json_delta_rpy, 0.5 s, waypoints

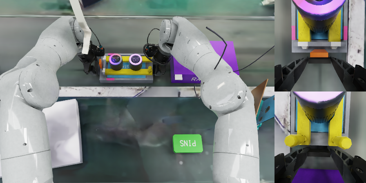R 563 -93 21, 0 18 -98, 100 1 0, 61. L 560 187 22, 0 -18 -98, -100 -1 0, 61. Camera 96 -2 859, 38 0 -92, 1 -100 1

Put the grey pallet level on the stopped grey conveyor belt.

{"right": {"position": {"x": 1.2, "y": -0.2, "z": 2.3}, "rotation": {"roll": 0.0, "pitch": -0.5, "yaw": 0.0}, "grip": 0.99}, "left": {"position": {"x": 1.1, "y": 0.3, "z": 2.2}, "grip": 1.00}}
